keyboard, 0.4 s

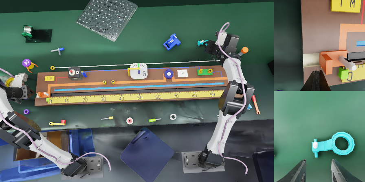R 405 1022 567, -26 67 70, 91 40 -5, 30. L -553 994 270, 23 94 27, 97 -25 4, 0. Camera 1084, 0 96 27, 100 0 0

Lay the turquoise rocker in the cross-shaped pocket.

R> d1 s1 x1
